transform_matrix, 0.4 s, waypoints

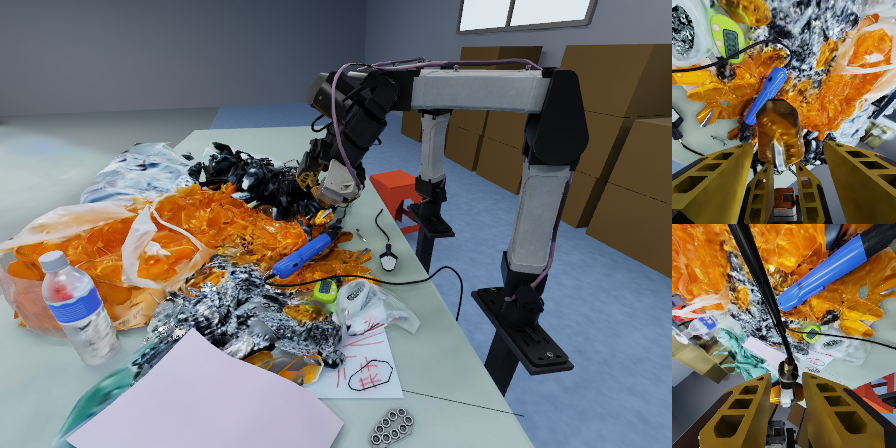R 374 -13 239, 43 40 -81, -87 -6 -49, 30. L 376 39 247, 49 -27 -83, 86 1 50, 72. Camera 421 641 503, -11 -87 -49, -99 13 -1
right matrix: 0.246 -0.870 0.427 0.374 -0.916 -0.065 0.396 -0.013 -0.317 -0.489 -0.813 0.239; gripper: 0.030
left matrix: 0.131 0.864 0.485 0.376 0.962 0.006 -0.271 0.039 -0.238 0.503 -0.831 0.247; gripper: 0.072

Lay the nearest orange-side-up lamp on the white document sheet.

right matrix: 0.246 -0.869 0.428 0.374 -0.916 -0.064 0.396 -0.013 -0.317 -0.490 -0.812 0.239; gripper: 0.019
left matrix: 0.126 0.874 0.470 0.374 0.964 0.004 -0.264 0.040 -0.233 0.487 -0.842 0.239; gripper: 0.071
